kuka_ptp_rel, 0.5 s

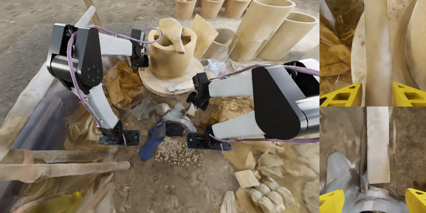R joints 13 82 25 -18 8 39, 227 -195 168, 28 -7 -96, -45 -89 -6, 65. L joints -13 105 69 -20 -9 -13, 450 148 273, 58 3 -81, 5 -100 0, 30. Camera -97 -8 737, 46 5 -89, 5 -100 -3

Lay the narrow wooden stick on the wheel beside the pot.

R: GRIP(66.2)
L: PTP_REL {A1 0.15, A2 0.05, A3 0.33, A4 -0.53, A5 0.17, A6 0.42}
L: GRIP(23.6)
